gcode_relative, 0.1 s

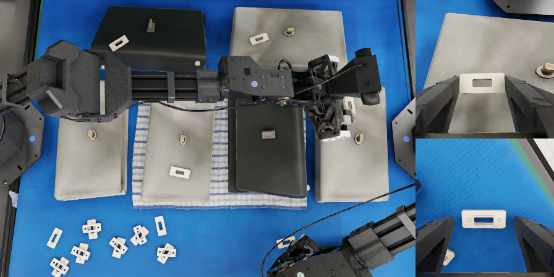R -266 -141 16, -9 -15 -98, -80 60 -2, 52. L 61 -259 88, 7 -76 -65, -100 -8 -1, 38. Camera -159 12 778, 21 1 -98, 1 -100 -1

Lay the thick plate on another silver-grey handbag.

T1 G91 G1 X0.4 Y-0.6 Z-1.9 A-0.1 B-0.2 C-0.1 S52.7
T2 G91 G1 X0.0 Y0.0 Z0.0 A0.0 B0.0 C0.0 S26.8
